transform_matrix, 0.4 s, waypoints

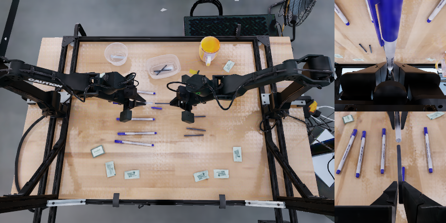R 4 -31 114, 1 77 -64, 100 -1 0, 5. L 6 86 114, -1 -76 -65, 100 -1 0, 8. Camera -309 -17 972, 31 1 -95, 1 -100 -1
right matrix: 0.010 1.000 0.008 0.004 0.643 -0.012 0.766 -0.031 0.766 -0.002 -0.643 0.114; gripper: 0.005
left matrix: 0.004 1.000 -0.009 0.006 0.648 -0.010 -0.761 0.086 -0.761 -0.002 -0.648 0.114; gripper: 0.008

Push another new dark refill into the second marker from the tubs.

right matrix: 0.010 1.000 0.008 0.004 0.641 -0.013 0.768 -0.026 0.768 -0.002 -0.641 0.115; gripper: 0.000
left matrix: 0.005 1.000 -0.009 0.006 0.649 -0.010 -0.761 0.086 -0.761 -0.002 -0.649 0.114; gripper: 0.000
